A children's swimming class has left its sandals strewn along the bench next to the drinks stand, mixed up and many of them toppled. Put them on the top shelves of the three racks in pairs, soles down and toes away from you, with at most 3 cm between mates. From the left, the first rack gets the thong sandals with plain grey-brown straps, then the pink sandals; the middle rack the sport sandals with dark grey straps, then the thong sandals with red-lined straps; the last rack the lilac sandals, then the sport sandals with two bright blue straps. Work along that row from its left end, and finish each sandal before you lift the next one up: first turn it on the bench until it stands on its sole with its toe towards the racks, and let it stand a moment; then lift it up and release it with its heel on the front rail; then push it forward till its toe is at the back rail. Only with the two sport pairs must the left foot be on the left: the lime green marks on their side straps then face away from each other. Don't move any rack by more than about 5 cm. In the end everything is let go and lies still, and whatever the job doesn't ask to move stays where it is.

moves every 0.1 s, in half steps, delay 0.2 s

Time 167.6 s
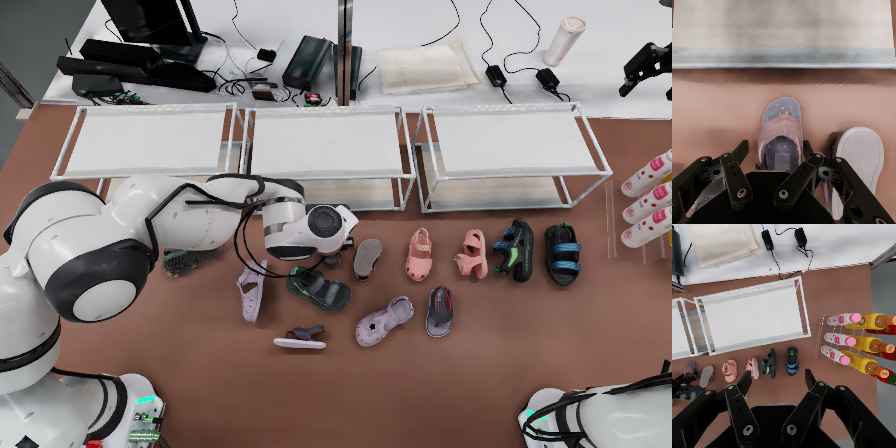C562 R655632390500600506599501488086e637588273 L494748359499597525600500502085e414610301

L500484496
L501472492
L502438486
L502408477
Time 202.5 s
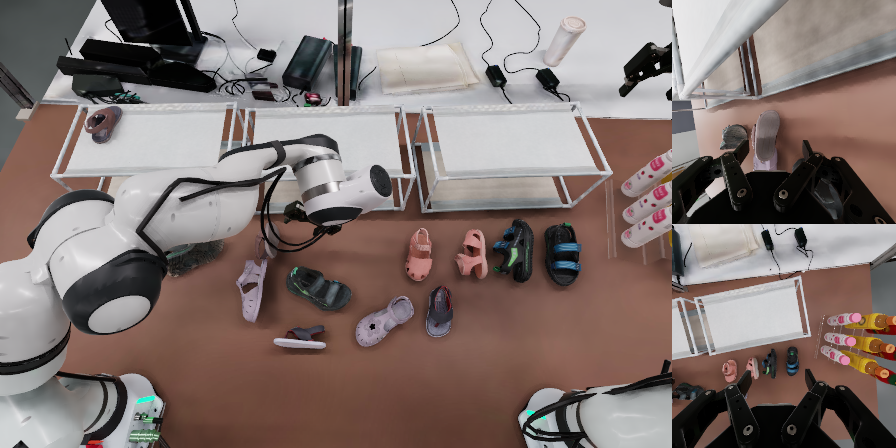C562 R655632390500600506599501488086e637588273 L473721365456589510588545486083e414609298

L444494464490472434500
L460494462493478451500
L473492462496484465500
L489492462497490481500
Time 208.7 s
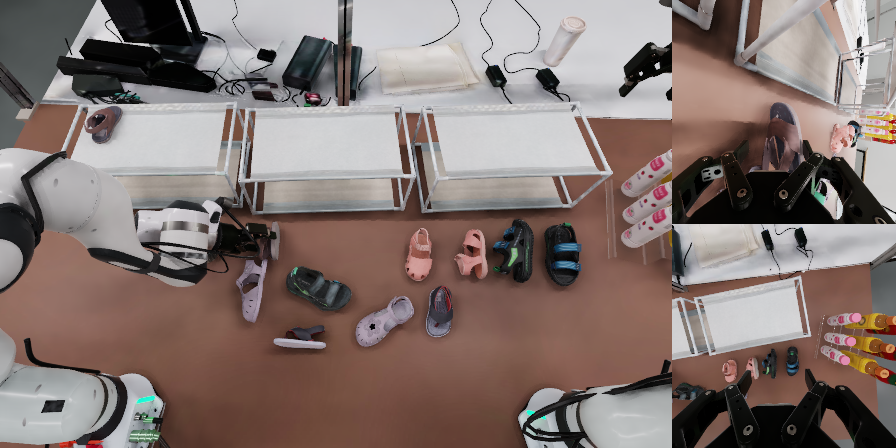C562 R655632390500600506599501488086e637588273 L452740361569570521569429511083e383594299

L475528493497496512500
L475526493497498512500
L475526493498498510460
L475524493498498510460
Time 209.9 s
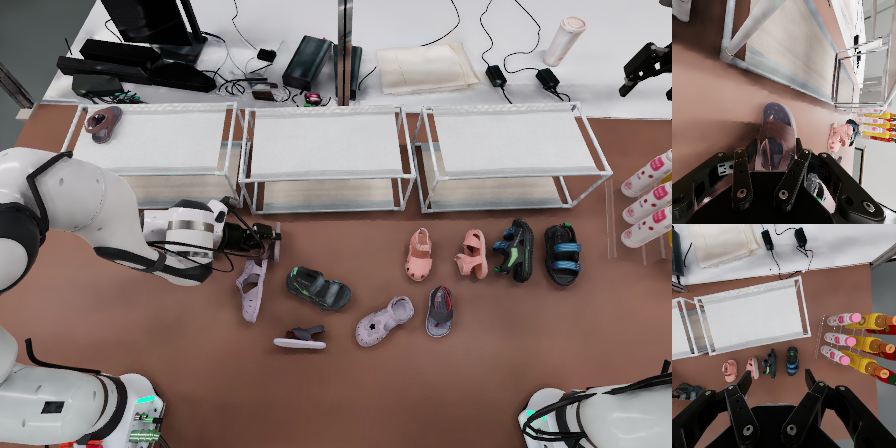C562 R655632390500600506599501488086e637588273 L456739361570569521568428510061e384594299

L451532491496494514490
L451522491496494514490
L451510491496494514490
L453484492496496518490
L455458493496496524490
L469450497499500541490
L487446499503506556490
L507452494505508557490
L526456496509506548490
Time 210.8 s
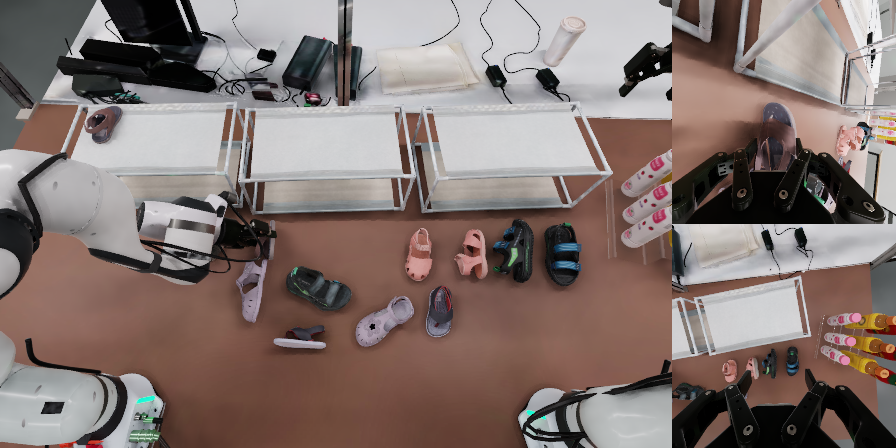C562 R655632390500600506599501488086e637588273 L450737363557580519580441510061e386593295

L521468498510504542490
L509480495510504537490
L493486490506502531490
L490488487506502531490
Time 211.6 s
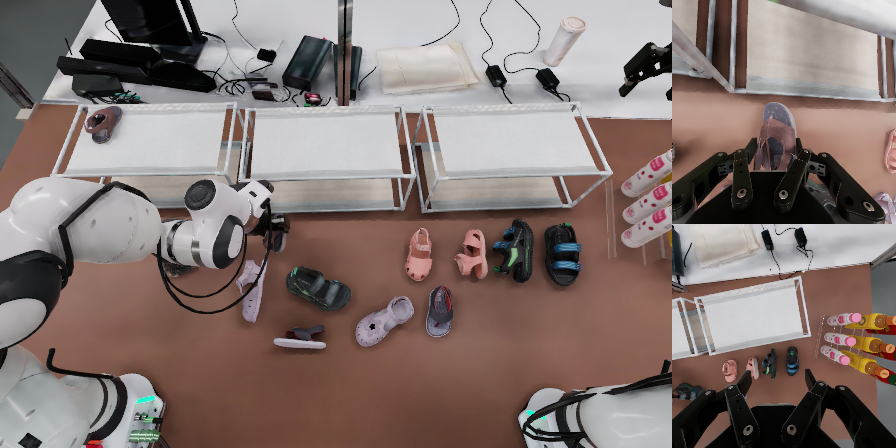C562 R655632390500600506599501488086e637588273 L457735367521595524598478501061e399592286

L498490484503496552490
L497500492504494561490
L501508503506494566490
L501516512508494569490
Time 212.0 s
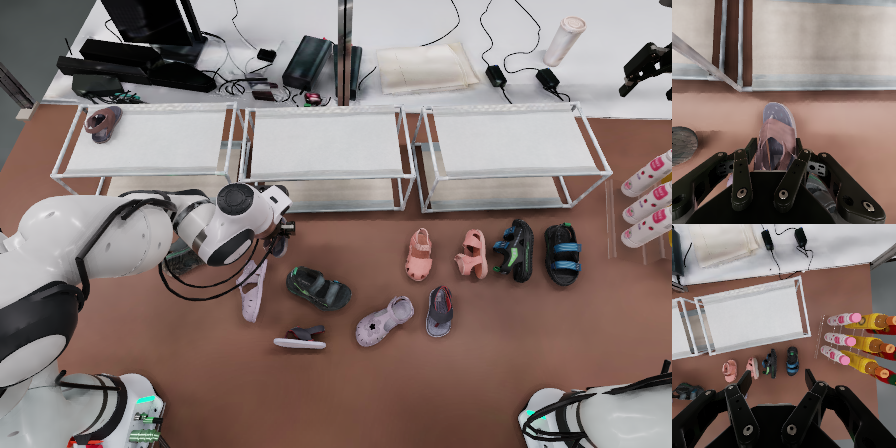C562 R655632390500600506599501488086e637588273 L458733363499597524600501500061e407593279

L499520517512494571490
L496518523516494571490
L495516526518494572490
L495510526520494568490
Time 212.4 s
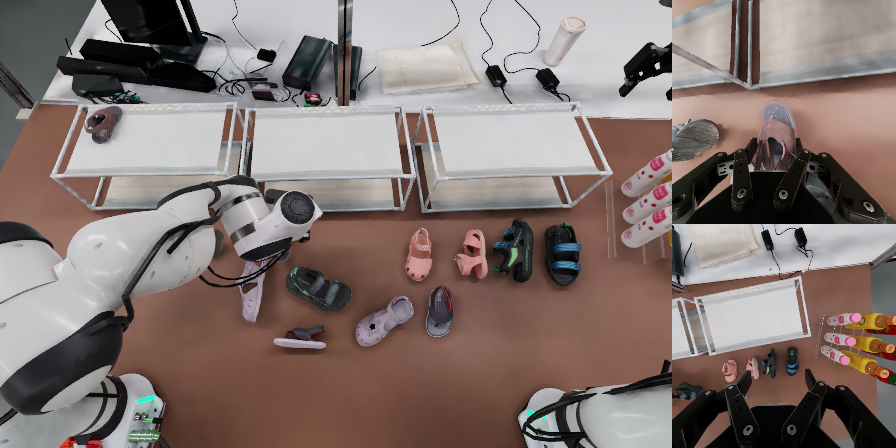C562 R655632390500600506599501488086e637588273 L460736361467591525594534500061e420601276

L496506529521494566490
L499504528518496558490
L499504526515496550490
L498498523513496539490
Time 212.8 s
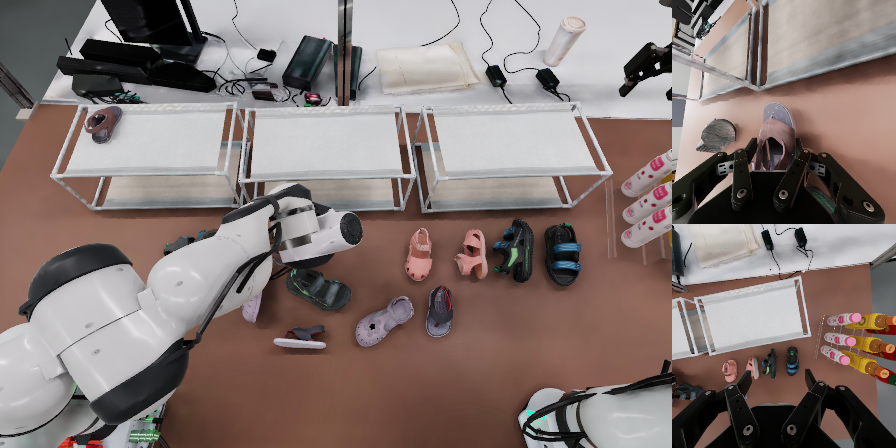C562 R655632390500600506599501488086e637588273 L460740361441575528579561503061e434614274

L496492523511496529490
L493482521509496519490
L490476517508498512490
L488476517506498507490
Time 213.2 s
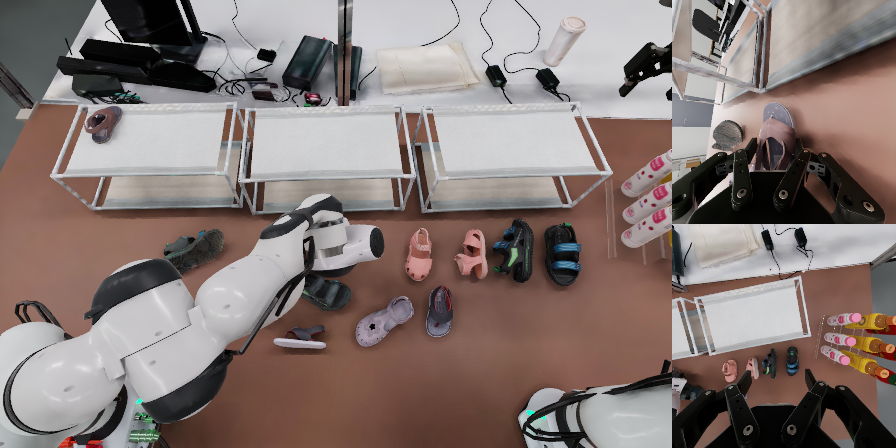C562 R655632390500600506599501488086e637588273 L462744362430565530569572505061e441626274

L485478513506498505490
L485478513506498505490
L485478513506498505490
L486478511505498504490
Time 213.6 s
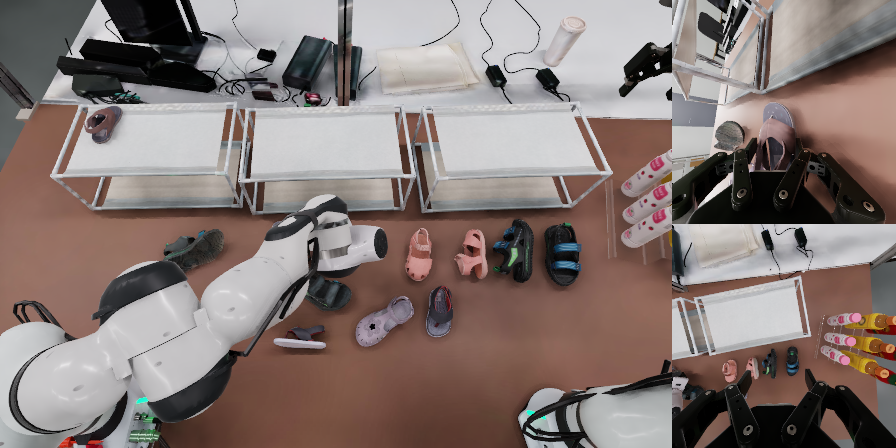C562 R655632390500600506599501488086e637588273 L462743363429564530568573505061e442627275

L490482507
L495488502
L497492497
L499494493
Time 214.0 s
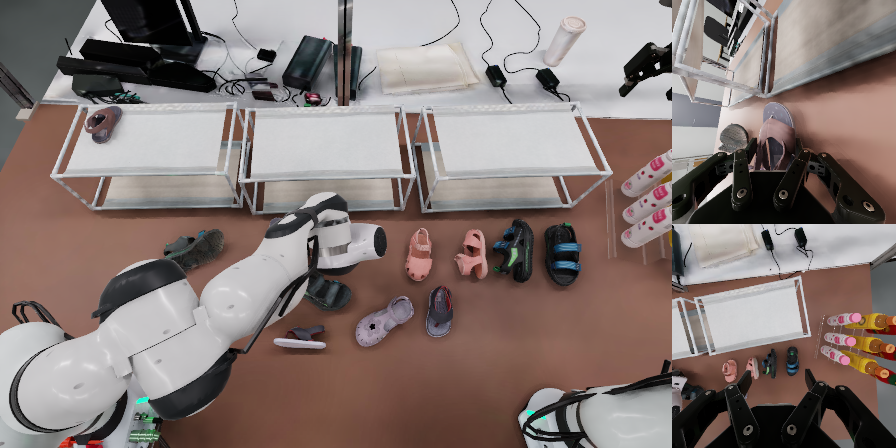C562 R655632390500600506599501488086e637588273 L460741365428562531566574507061e442627275

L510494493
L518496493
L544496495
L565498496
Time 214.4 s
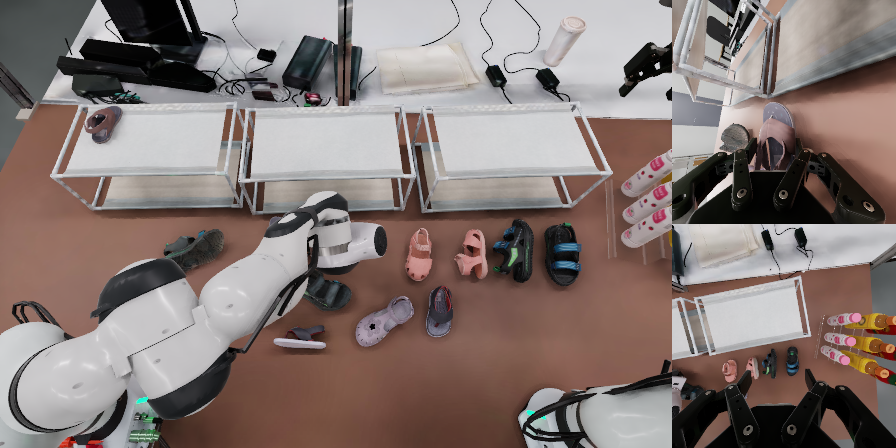C562 R655632390500600506599501488086e637588273 L461740365428562531567574508061e442627275

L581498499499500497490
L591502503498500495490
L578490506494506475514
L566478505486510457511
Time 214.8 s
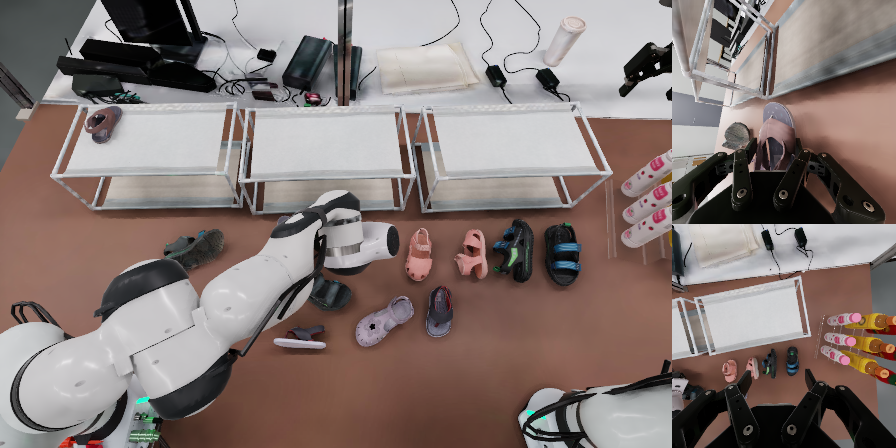C562 R655632390500600506599501488086e637588273 L471736364429562532568573508061e442627276

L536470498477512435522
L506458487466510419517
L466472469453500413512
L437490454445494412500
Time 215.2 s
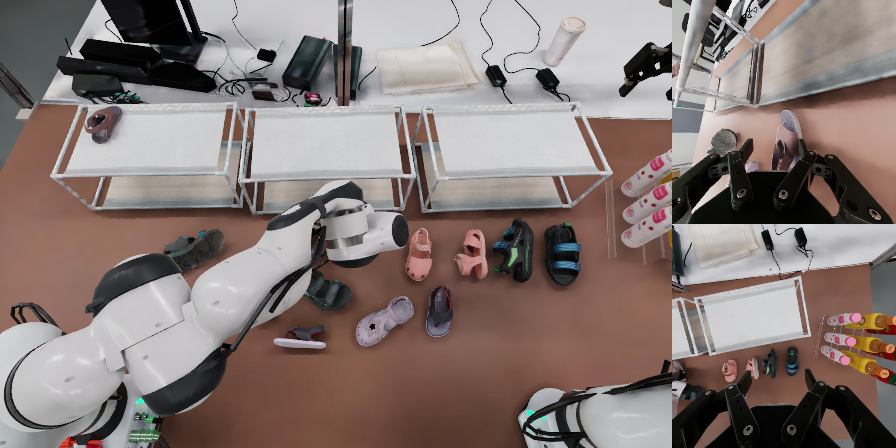C562 R655632390500600506599501488086e637588273 L481732368447578534583556501082e436620278

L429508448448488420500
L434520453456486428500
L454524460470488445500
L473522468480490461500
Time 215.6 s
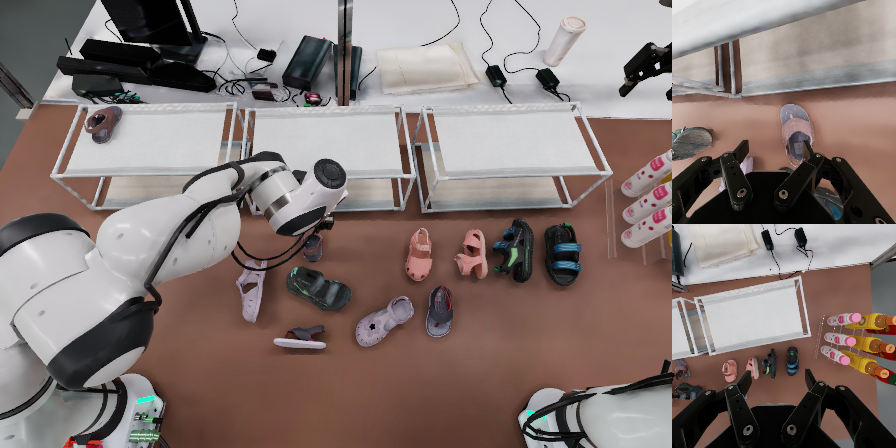C562 R655632390500600506599501488086e637588273 L472730366483598508598517498084e418602283

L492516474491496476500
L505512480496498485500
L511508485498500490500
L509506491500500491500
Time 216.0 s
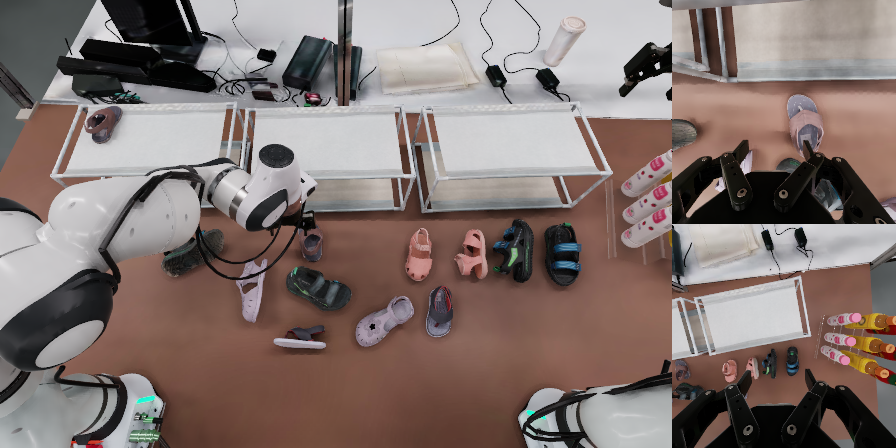C562 R655632390500600506599501488086e637588273 L467732363496600500600504501084e410597286

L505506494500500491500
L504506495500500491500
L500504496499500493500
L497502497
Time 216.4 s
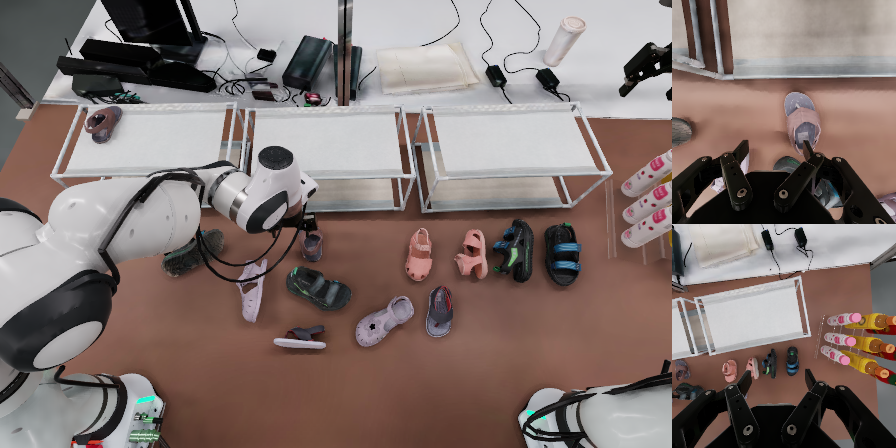C562 R655632390500600506599501488086e637588273 L469732362498600500600502501084e410597285

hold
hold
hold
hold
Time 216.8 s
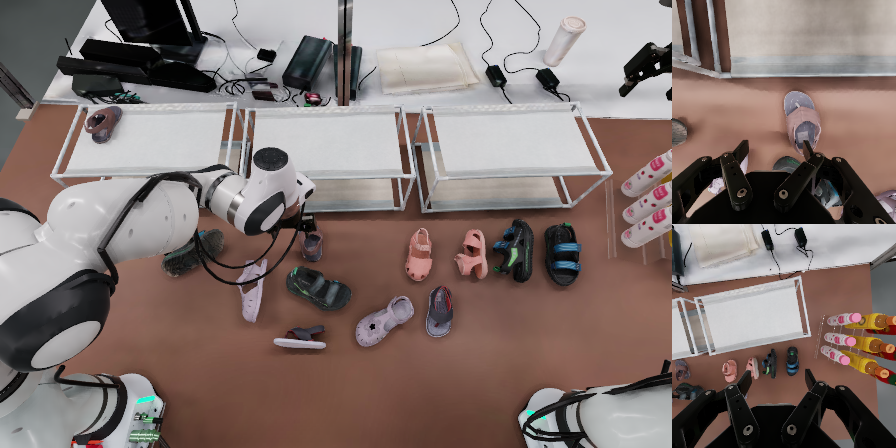C562 R655632390500600506599501488086e637588273 L468732362500600499600500501084e409597285

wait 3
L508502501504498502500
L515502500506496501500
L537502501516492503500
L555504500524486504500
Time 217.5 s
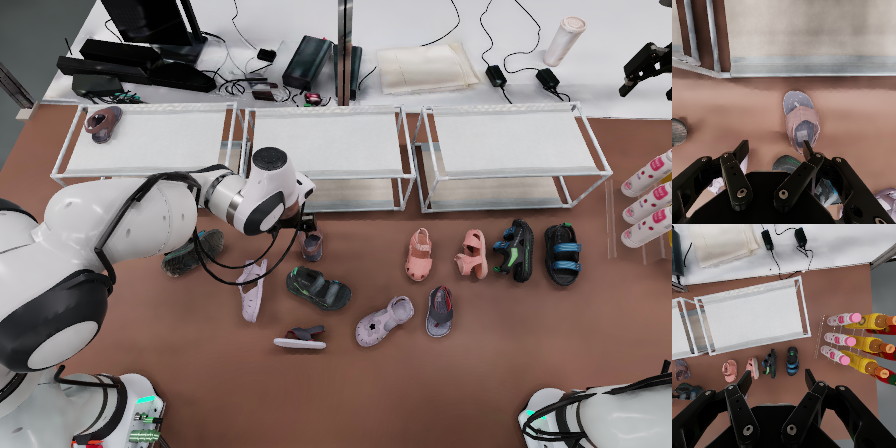C562 R655632390500600506599501488086e637588273 L469732362501600500600499501084e409596285

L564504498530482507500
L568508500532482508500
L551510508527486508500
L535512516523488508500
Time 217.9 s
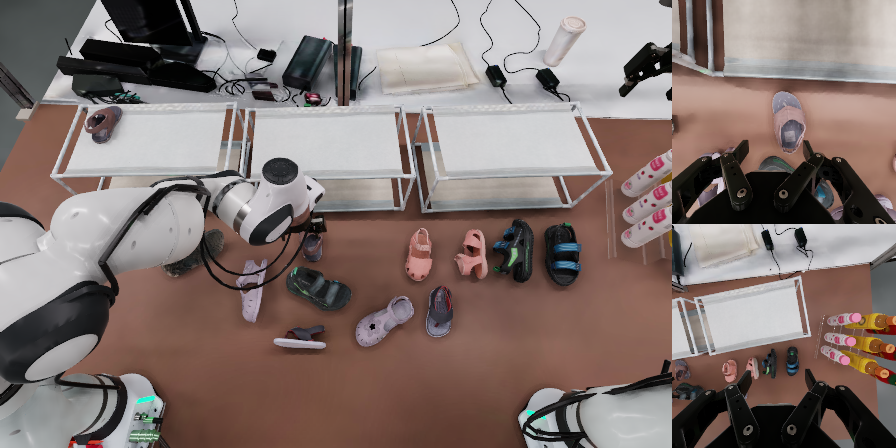C562 R655632390500600506599501488086e637588273 L478731360501599511600498508084e412597282

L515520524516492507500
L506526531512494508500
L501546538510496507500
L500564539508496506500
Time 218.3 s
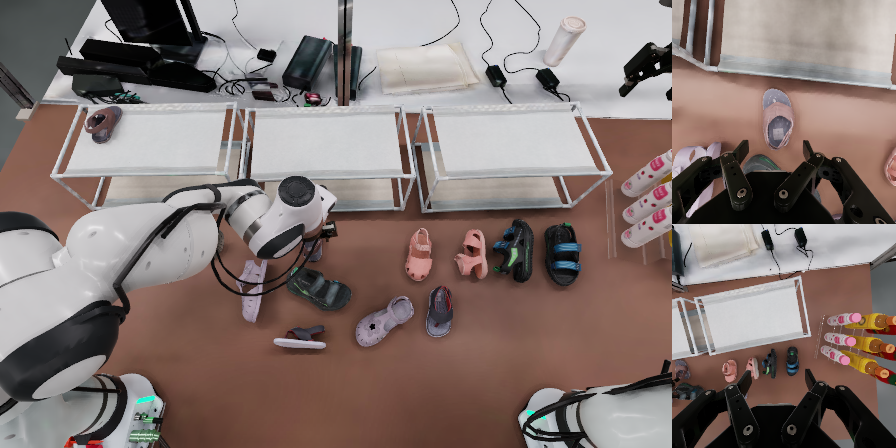C562 R655632390500600506599501488086e637588273 L483732358500599516599498512084e415598280

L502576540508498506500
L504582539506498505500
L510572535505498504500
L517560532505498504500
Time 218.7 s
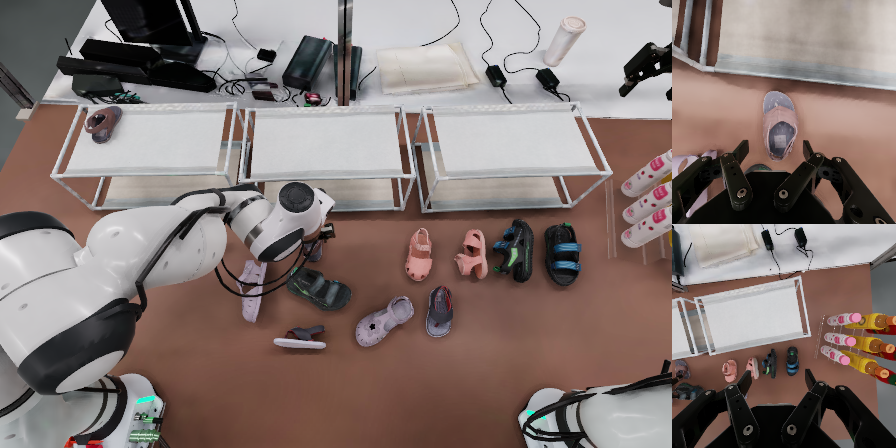C562 R655632390500600506599501488086e637588273 L480740361499598519599499512084e419601282

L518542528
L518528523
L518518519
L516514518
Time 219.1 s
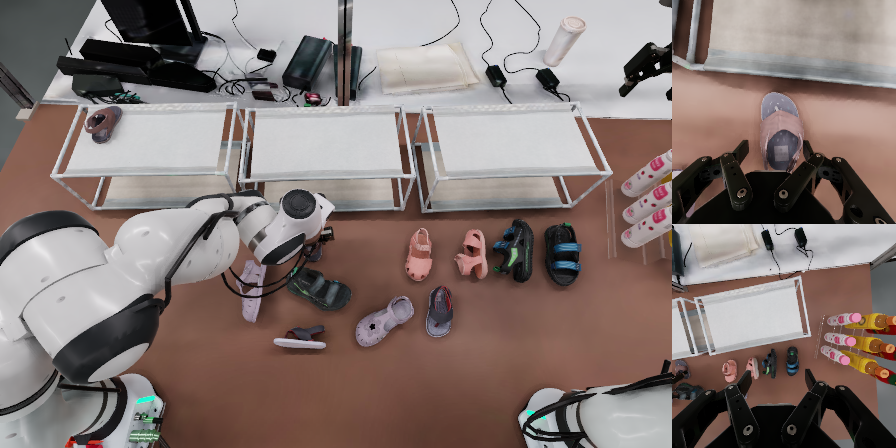C562 R655632390500600506599501488086e637588273 L480747363498598519599500512084e422605284

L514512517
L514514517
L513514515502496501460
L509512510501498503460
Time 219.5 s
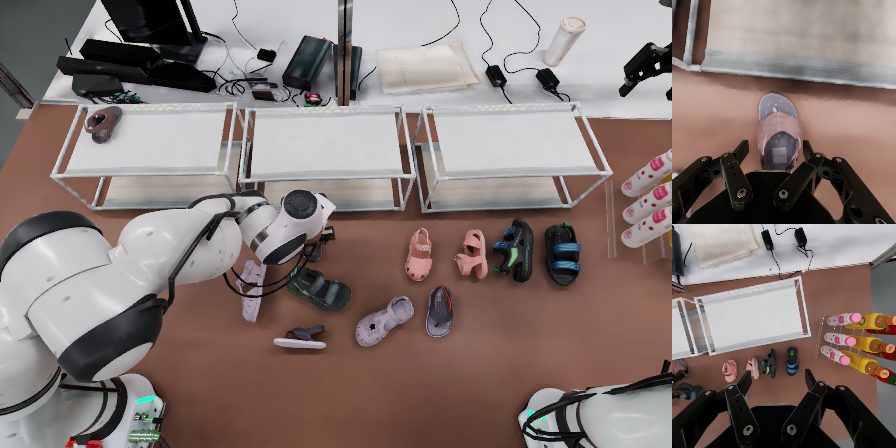C562 R655632390500600506599501488086e637588273 L481747364498598520599500512084e423606284

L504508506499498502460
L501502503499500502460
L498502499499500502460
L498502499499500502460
